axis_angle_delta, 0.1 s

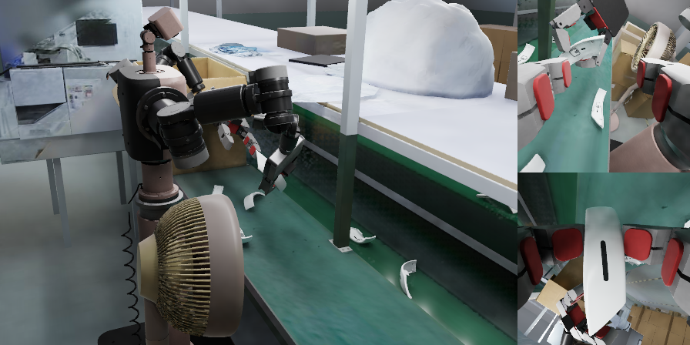R 397 -88 187, 19 71 -68, -83 -26 -49, 12. L 322 35 275, -6 -95 -30, -93 -6 37, 98. Camera -322 -1718 867, 35 87 -34, 93 -37 0

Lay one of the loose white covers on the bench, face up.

right position: 1.2 -2.1 -3.1; rotation: -0.62 -0.70 0.36 23.2; gripper: 0.1
left position: 0.0 0.0 0.0; rotation: -0.03 -0.99 -0.14 0.1; gripper: 9.3
